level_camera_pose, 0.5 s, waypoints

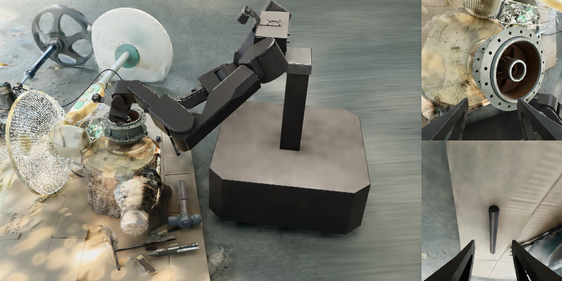R -154 1297 1877, -11 95 28, -95 -2 -30, 44. L -341 953 1552, -19 88 44, 16 -42 89, 60. Base. Camera 1386, 0 56 83, 100 0 0
R462824719489595528405498470044 L415738638481588544516458589060 B500500500

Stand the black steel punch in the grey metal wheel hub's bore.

R463829721490595528405498470045
